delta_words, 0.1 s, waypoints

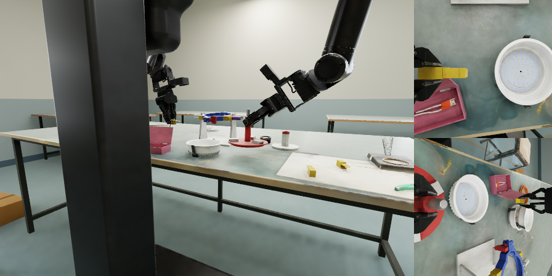R 153 76 752, -70 58 43, 53 0 85, 20. L -164 88 930, 18 98 -11, -54 0 -84, 16. Camera 212, 0 18 98, 100 0 0

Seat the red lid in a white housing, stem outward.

R left 43 up 16 away 21 cw 8 close 20 L up 1 tipaway 0 close 16
